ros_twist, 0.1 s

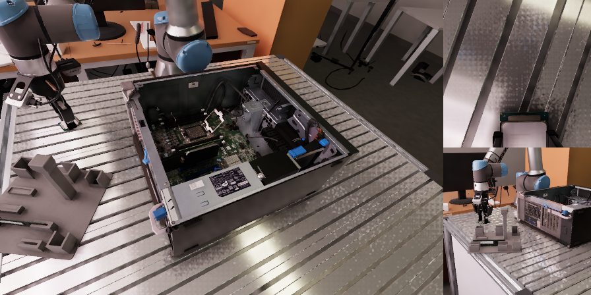R 152 -393 -8, 0 0 -100, 95 32 0, 42. Camera 782 -260 485, -54 39 -75, 47 88 12

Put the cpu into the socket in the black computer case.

twist: {linear: {x: 0.040, y: 0.081, z: 0.195}, angular: {x: 0.04, y: 0.00, z: -0.12}}
gripper: {position: 0.002}
